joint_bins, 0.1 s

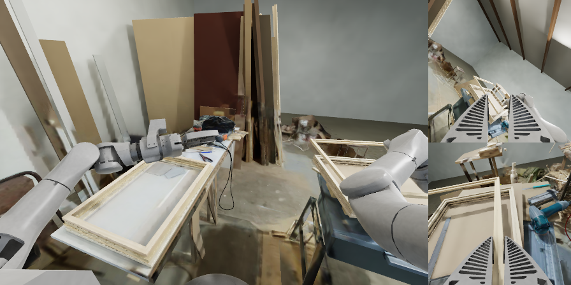R joints -33 -3 60 -74 -1 -38 -50, 248 -806 117, 7 -74 -67, -97 11 -23, 21. L joints 65 39 7 -94 -81 54 -38, 322 28 316, 33 -94 6, -66 -19 73, 44. Base. Camera -235 25 575, 89 0 -45, 0 -100 1

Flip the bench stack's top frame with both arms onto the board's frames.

129 126 128 133 127 131 126 0 128 128 128 128 129 128 128 97 128 128 128
